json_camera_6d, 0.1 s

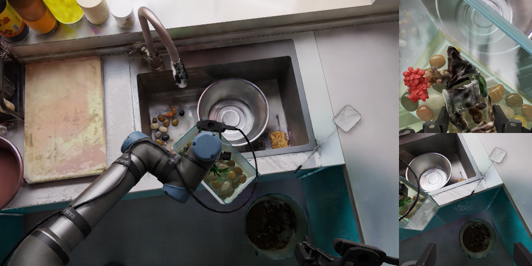R 280 246 764, 11 -23 97, 97 22 -6, 88. L 32 76 1151, 6 13 99, 99 12 -7, 56. Camera 1216, 0 -25 -97
{"right": {"position": [0.280, 0.246, 0.764], "rotation": [0.196, -0.949, -0.246, 0.975, 0.216, -0.056], "gripper": 0.088}, "left": {"position": [0.032, 0.076, 1.151], "rotation": [0.129, -0.984, 0.120, 0.990, 0.121, -0.073], "gripper": 0.056}}

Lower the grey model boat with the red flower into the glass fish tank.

{"right": {"position": [0.280, 0.246, 0.764], "rotation": [0.196, -0.949, -0.246, 0.975, 0.216, -0.056], "gripper": 0.088}, "left": {"position": [0.032, 0.077, 1.154], "rotation": [0.131, -0.984, 0.121, 0.990, 0.122, -0.075], "gripper": 0.015}}
